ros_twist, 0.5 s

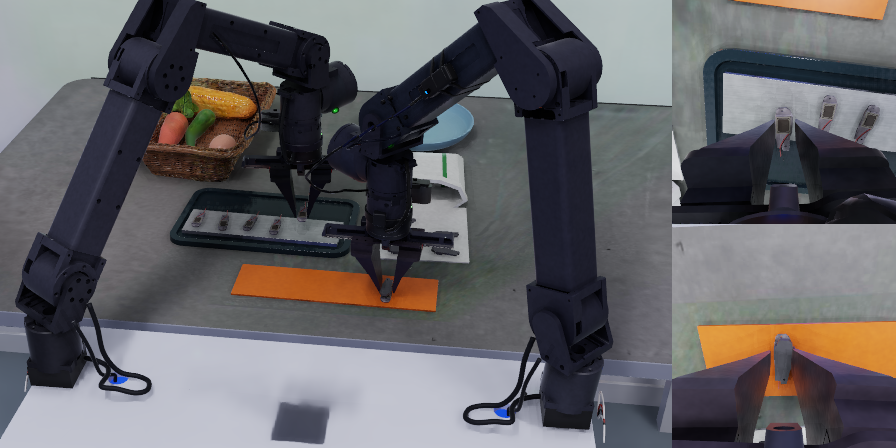R 206 -77 24, -1 1 -100, 5 100 0, 15. L 349 58 47, -2 1 -100, -9 100 1, 13. Camera -820 -138 761, 84 11 -53, 12 -99 0

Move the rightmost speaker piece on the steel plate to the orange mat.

right_twist: {linear: {x: -0.002, y: -0.003, z: -0.008}, angular: {x: -0.01, y: 0.00, z: -0.02}}
right_gripper: {position: 0.008}
left_twist: {linear: {x: 0.000, y: 0.000, z: 0.000}, angular: {x: 0.00, y: 0.00, z: 0.00}}
left_gripper: {position: 0.008}
